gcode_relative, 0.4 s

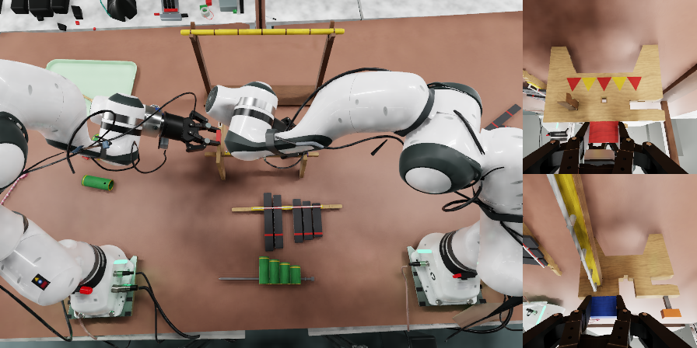R 336 -112 148, -5 -71 -70, 100 -7 -1, 36. L 383 162 147, -2 -87 -50, 100 -4 3, 40. Camera -90 16 1039, 36 1 -93, -3 -100 -2

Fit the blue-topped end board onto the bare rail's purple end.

T1 G91 G1 X0.4 Y0.3 Z-0.1 A0.0 B0.0 C0.0 S0.0
T2 G91 G1 X0.0 Y0.0 Z0.0 A0.0 B0.0 C0.0 S0.0
